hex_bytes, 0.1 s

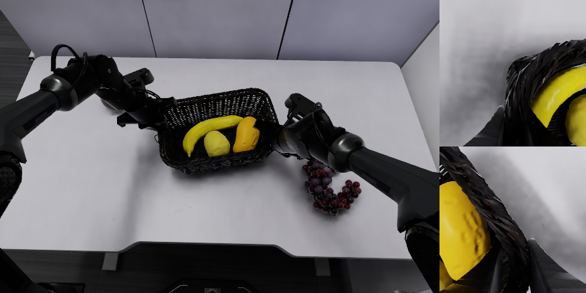R 137 608 336, -5 90 44, 85 26 -45, 18. L -147 608 382, 29 95 9, 94 -30 18, 12. Camera 693, 0 88 47, 100 0 0

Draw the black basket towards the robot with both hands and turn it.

7B08387CC7DC81D854FFF8008158017FD7F785CFFF
